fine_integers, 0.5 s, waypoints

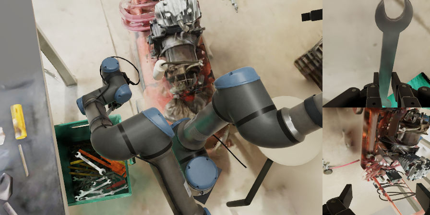R -50 -652 826, 61 1 -80, 55 72 42, 88. L 508 -269 78, -8 34 -94, -99 10 12, 20. Camera 80 4 1716, 13 -23 -97, -88 -48 0
-4955,-65229,82620,9418,23388,3264,8759,50767,-26896,7751,-19425,22058,4659,1960

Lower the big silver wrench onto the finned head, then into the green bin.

-4955,-65226,82622,9430,23384,3261,8760,51397,-28736,28012,-14431,25511,3427,3
